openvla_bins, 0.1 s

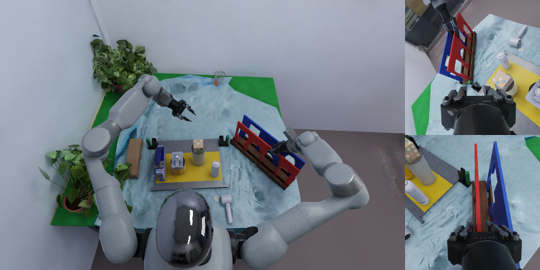R 375 83 1354, -35 17 92, 74 -56 38, 29. L -50 -90 1263, 66 42 63, -57 82 5, 37. Camera 1397, 1 -55 -84

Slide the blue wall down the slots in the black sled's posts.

131 126 121 128 128 128 74 128 128 128 128 128 128 94
